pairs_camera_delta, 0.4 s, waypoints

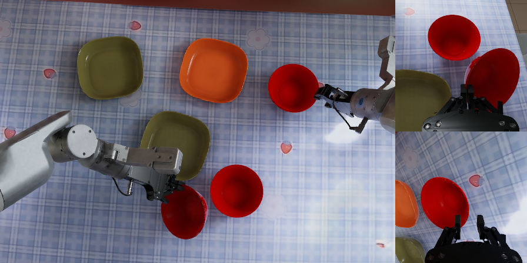R 269 -68 1138, -29 -11 95, 81 50 31, 25. L -39 110 1093, 72 35 61, -16 93 -34, 2. Camera 1178, 0 -22 -98

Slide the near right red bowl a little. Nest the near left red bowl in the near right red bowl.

R: position x=+0 y=+0 z=+0 rotation rx=+0.0 ry=+0.0 rz=+0.0 grip=+1 | L: position x=+37 y=-20 z=-27 rotation rx=-10.6 ry=-17.7 rz=-14.4 grip=-2
